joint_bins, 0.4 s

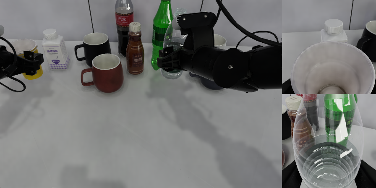R joints 28 95 -49 25 -21 -21, 425 -108 137, 86 32 -39, 35 -94 0, 60. L joints -5 87 -35 -3 -26 3, 414 271 118, 92 -8 -39, -8 -100 0, 65. Camera 0 -28 398, 72 0 -70, 2 -100 2

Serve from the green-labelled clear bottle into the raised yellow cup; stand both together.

128 123 134 120 128 135 136 120 116 139 131 130 126 150
